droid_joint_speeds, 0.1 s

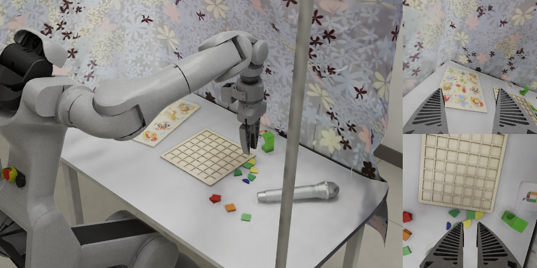R joints 36 -18 -131 -69 41 -29 62, 597 -149 77, 2 -5 -100, 99 14 1, 30. L joints 140 -18 -9 -167 -16 31 -10, 360 267 171, 93 2 -36, 14 -94 31, 119. Camera -683 -1147 1235, 60 57 -57, 69 -73 0

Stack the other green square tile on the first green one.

[-0.15, 0.01, 0.04, 0.17, 0.03, 0.05, -0.03, 0.76, 0.00, 0.00, 0.00, 0.00, 0.00, 0.00, 0.00, 0.01]
